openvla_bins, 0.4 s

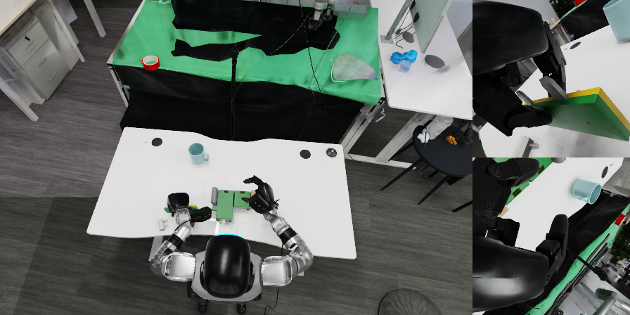R 35 136 1155, -89 -3 45, 11 -98 17, 55, tips -12 52 133, -12 118 131, -48 45 63. L -247 227 1233, -34 48 80, -3 85 -52, 14, tips 6 -80 129, 8 -97 128, -40 -46 63. Camera 1255, 2 -51 -86

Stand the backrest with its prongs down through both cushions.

122 119 115 101 92 154 90 129 135 128 129 122 128 128 128 128 146 114 112 124 182 104 0 128 128 128 128 128 128 128 128 128
